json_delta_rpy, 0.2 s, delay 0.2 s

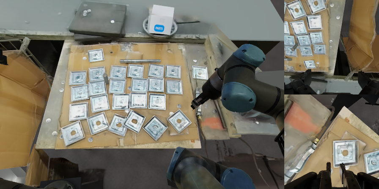R 316 -289 120, -7 19 -98, -48 85 20, 20. L 372 365 408, 45 1 -89, -1 100 1, 88. Camera 74 1 752, 44 -8 -89, -10 -99 4

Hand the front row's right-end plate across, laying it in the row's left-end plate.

{"right": {"position": {"x": 0.3, "y": -0.4, "z": 1.5}, "rotation": {"roll": -0.1, "pitch": -0.2, "yaw": -0.3}, "grip": 0.21}}
